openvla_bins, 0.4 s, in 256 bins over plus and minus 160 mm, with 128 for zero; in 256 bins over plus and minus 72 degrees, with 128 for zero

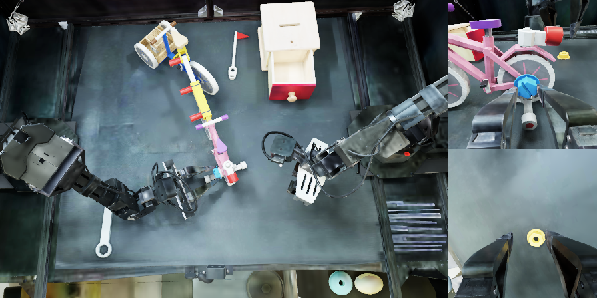R 169 82 856, -32 34 89, 38 -81 44, 40. L -27 66 891, 92 -36 12, 38 90 -22, 24. Camera 914, -1 -30 -95

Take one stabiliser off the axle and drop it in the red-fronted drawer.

117 120 130 137 108 108 105 128 128 128 128 128 128 0
